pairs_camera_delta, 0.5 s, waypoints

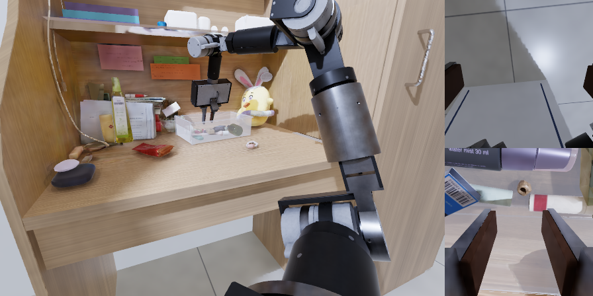R -60 -115 867, -15 76 64, -87 21 -45, 28. L -353 349 -49, -2 97 26, 28 26 -93, 74. Base. Head -62 17. Camera 215, -1 -95 -31

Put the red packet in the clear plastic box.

R: position x=-1 y=-27 z=-10 rotation rx=+0.5 ry=-3.6 rz=-2.9 grip=+21 | L: position x=+0 y=+0 z=+0 rotation rx=+0.1 ry=+0.0 rz=+0.1 | head pan=+0.2 tilt=+0.0
